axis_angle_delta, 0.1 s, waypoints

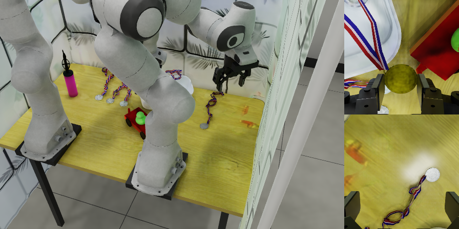R 273 -408 216, 0 1 -100, -65 76 1, 85. L 252 -37 129, -7 16 -98, -98 -19 4, 33. Camera -766 -518 1025, 69 23 -68, 32 -95 1

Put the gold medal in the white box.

right position: 0.0 0.0 0.0; rotation: -0.10 -0.52 0.85 0.6; gripper: 8.5
left position: 3.9 -1.0 -0.3; rotation: 0.00 -0.17 -0.99 9.4; gripper: 0.0
